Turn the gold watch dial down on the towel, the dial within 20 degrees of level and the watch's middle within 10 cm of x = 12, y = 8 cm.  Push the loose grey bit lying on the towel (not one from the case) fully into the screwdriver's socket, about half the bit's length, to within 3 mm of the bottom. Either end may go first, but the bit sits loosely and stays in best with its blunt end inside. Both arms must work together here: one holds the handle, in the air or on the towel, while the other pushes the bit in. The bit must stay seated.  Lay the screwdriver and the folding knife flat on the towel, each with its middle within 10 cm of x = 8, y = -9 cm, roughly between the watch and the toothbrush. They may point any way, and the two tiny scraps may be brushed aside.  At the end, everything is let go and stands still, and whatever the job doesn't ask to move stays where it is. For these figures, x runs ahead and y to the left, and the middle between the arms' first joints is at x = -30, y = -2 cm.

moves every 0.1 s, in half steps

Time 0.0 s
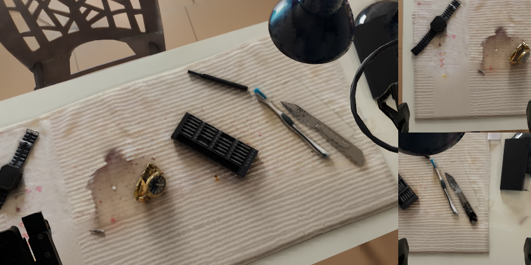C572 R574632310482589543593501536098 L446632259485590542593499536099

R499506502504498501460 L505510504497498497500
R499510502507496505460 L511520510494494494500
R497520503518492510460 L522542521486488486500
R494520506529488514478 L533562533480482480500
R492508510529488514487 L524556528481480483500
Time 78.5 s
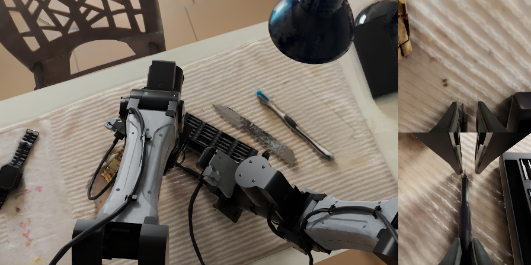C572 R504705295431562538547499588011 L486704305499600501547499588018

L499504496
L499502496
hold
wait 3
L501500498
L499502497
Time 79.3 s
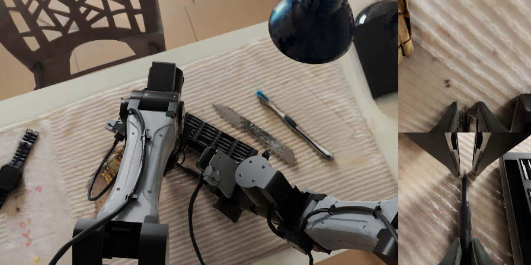C572 R504705295431562538547499588011 L486705305499600500547500588018

hold
hold
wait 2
L499498502502500501493
L499498502502500501493
L500498500502500501491
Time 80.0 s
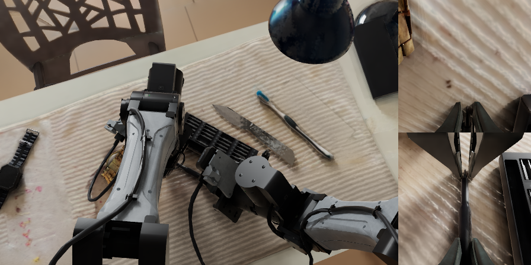C572 R504705295431562538547499588011 L486705304499600500547500588010

L500498500502500501492
L500498500502500501495
hold
hold
hold
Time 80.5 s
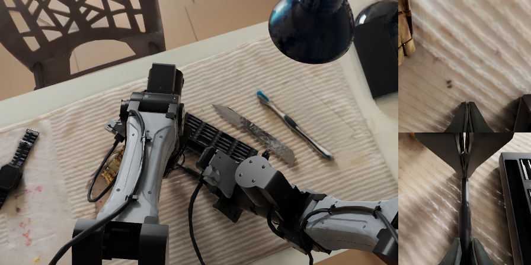C572 R504705295431562538547499588011 L486705304499600500547500588003

hold
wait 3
L497498501500498500514
L497496501500498500507
L496496501
L494496500
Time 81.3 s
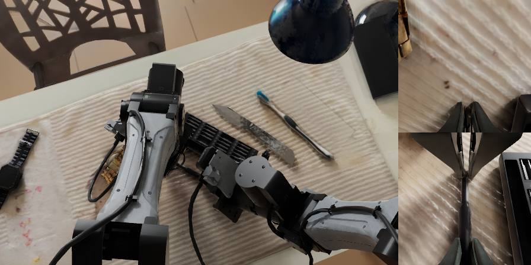C572 R504705295431562538547499588011 L486705305499600501547499588009

L493496502
L491498501
L491498501
L491498501
L491500501
L491498501
L491498501
L491498501
L491498501
L497498503
L501498504
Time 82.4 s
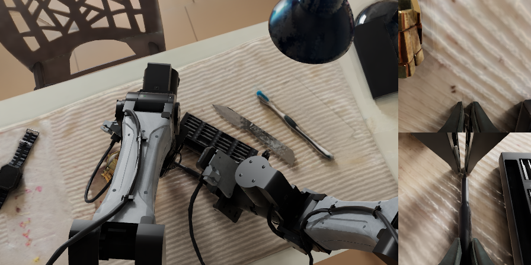C572 R504705295431562538547499588011 L485705305499600501546500589009

L503500503
L502504501
L503506499
L503506499
hold
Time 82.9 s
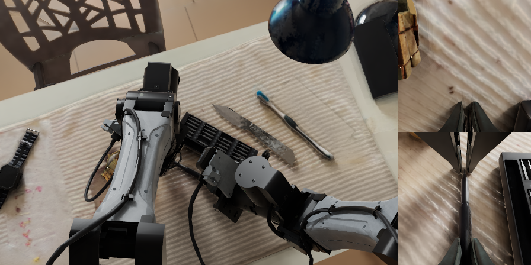C572 R504705295431562538547499588011 L485705305499600500546500589009

hold
hold
hold
L502500501500500500495
L502500501500500500495
L500500500
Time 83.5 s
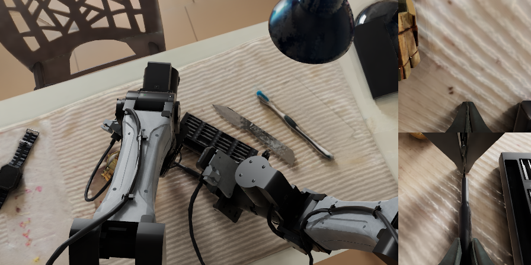C572 R504705295431562538547499588011 L485705305499600501546500589002

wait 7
L500498500501500503500
L500496500504500508500
L500494500505500510500
L500492500506500513500
L503494497507498511500
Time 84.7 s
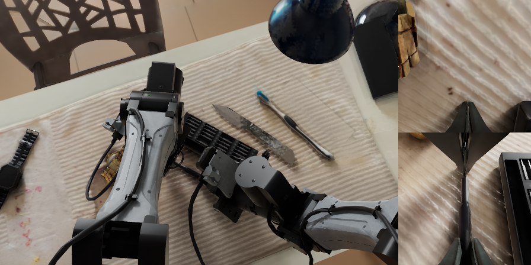C572 R504705295431562538547499588011 L485705305495600501548501588002

L506494496506498506500
L509494493505498504500
L513494492
L512494491
L512496491
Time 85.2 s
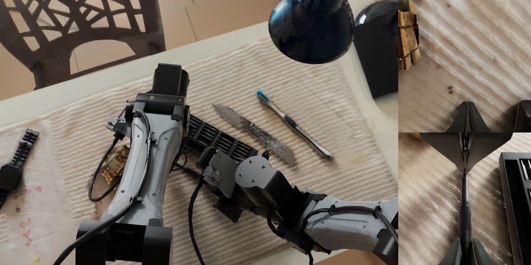C572 R504705295431562538547499588011 L485705305491600503548502588002

L512496491
L512496491
L512496491
L511496493
L511496493
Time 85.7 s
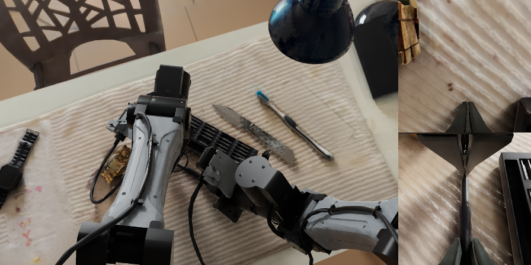C572 R504705295431562538547499588011 L485705305491600504547501588002

L508496494
L506496496
L503496497
L503496497
L503496497
L503496497
L503496497
L501496496
L501496496
L501496496
L501496496
L503496497
L501498496
L506496496
L508496494
L506496496
L506496496
L508496496
L508496496
L506496496
L506496496
L506496496
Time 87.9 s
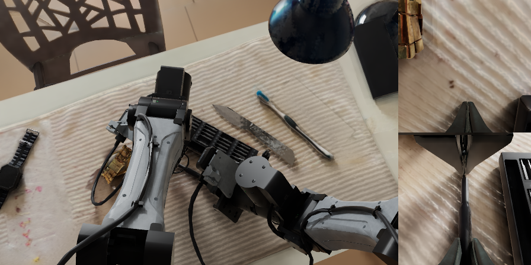C572 R504705295431562538547499588011 L486704304491599504546501589001

L506496496
L506496496
L506498496
L505498498
L505498498
L505498498
L505498498
L505498498
L505498498
L505498498
L505498498
L505500498
L505500498
L503500497
L503500499
L504500499
L504500499499500497517
L503500499499500497517
L496502505502500501511
L485510518506496502500
L466512530512494508500
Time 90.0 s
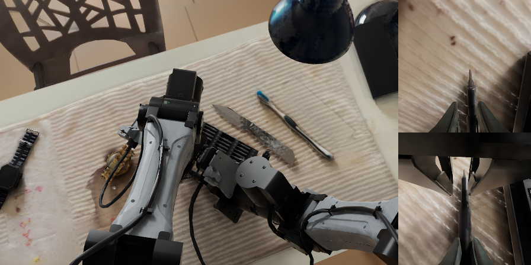C572 R504705295431562537547499588011 L492703300497600499550502587018

L463512532511494510500
L464512530511494510500
L473512522507496509500
L482510515504498508500
L488510509
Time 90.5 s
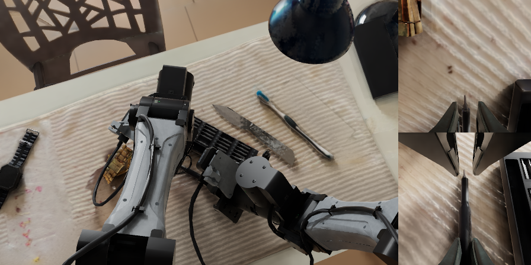C572 R504705295431562537547499588011 L488703304494600504547499588018

L490498505
L488484509
L487462508
L486450504
L479444488497506501500
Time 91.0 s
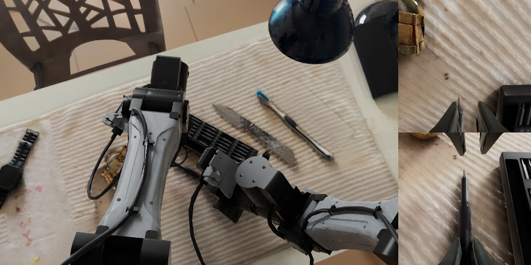C572 R504705295431562537547499588011 L485698307493600506546498589018

L472440477497508503500
L458438457501514504500
L447428447506520506500
L448432443508522507500
L447438447509524510500
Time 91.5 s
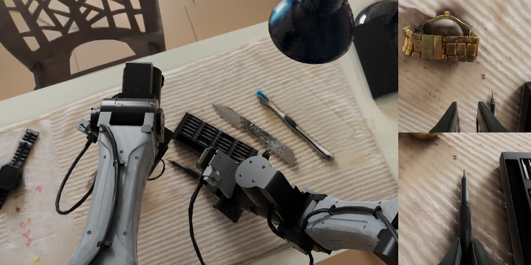C572 R504705295431562537547499588011 L476689298490599507550499586018

L448450450511528510500
L445456445511528510500
L460464463510522508500
L465462473511522506500
L471468479511522506500
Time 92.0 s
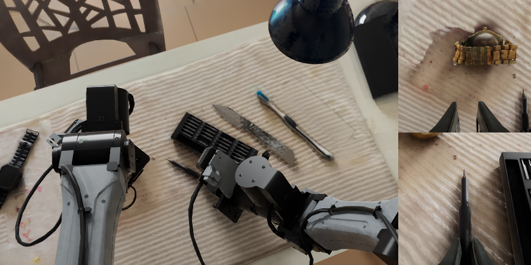C572 R504705295431562537547499588011 L467683289487598512559498580018

L470472470509520505500
L473470474509518505500
L479470482509516505500
L486476486509516505500
L489480488508514503500
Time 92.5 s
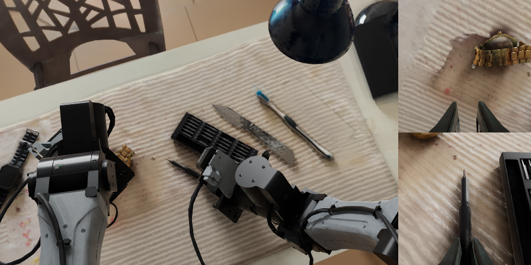C572 R504705295431562537547499588011 L461680284485598515565498576018

L489482488506512502500
L491480490506510502500
L491480490508510503500
L493482489506510502500
L496482492506508500500
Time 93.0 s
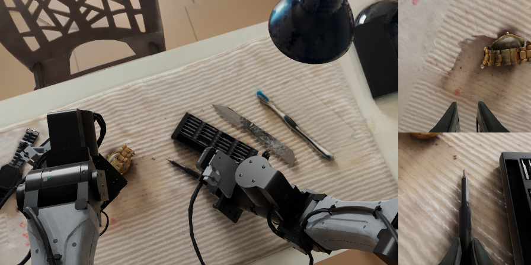C572 R504705295431562537547499588011 L459678282484597517567498574018

L499484497506508500500
L503488499506506500500
L504490499504506499500
L504488499504506499500
L504488501506504500500
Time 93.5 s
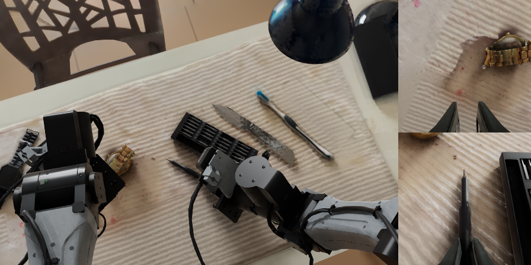C572 R504705295431562537547499588011 L458678282484597517569498573018

L504488501504504499500
L504494501
L504498501
L504502501
hold
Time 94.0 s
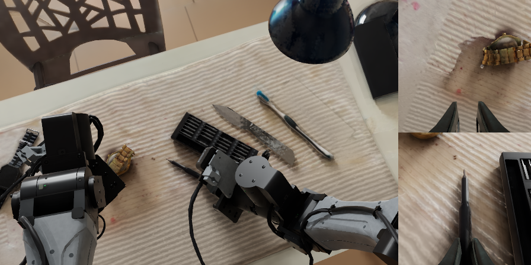C572 R504705295431562537547499588011 L459676282484597519570497572018

hold
hold
hold
R499498502500500500514
R499498502500500500512
R500498500500500500510
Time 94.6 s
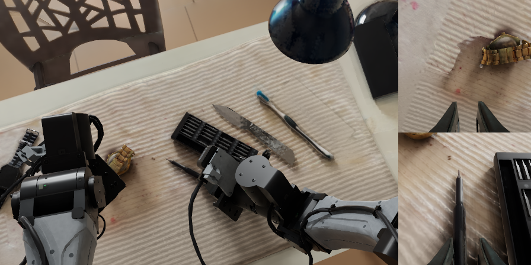C572 R504705296432562539549498587023 L459676282485597520570497572018

R496500494
R496500494
R496500494
R498500495
R498500495
R498498495
R498498495
R500486494
R503474492
R510456491
R512438491
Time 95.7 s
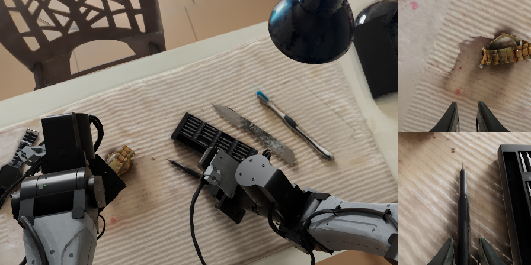C572 R506705294434566536548500588023 L459676282485597520570497572018

R529420491501508504500
R541406493504514508500
R556410490502522505500
R570426489499528502500
R574440490498530499500
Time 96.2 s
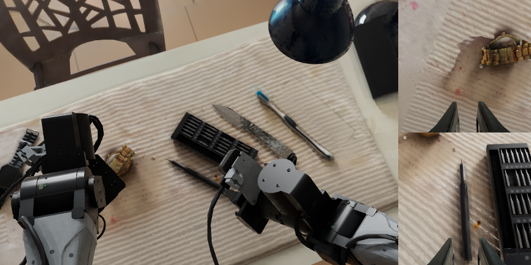C572 R516693289438569537553502585023 L459676282485597520570497572018

R572452494499530497500
R563456497501528498500
R551460501502524501500
R541464504504522501500
R531464509505518504500
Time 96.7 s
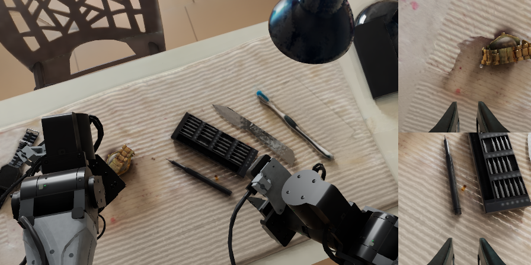C572 R528689284448576539562503578023 L459676282485597520570497572018

R521462512508516507500
R514458515511514510500
R508454520512514513500
R505452521514514514500
R505452521514514514500
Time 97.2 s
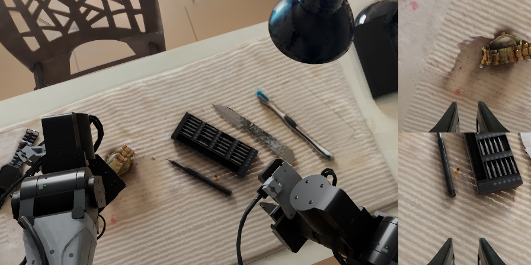C572 R532689282452579538565503576023 L459676282485597520570497572018

R505450523514512514500
R498452525514510514500
R490454528516510514500
R485452531517508517500
R480450531519508517500
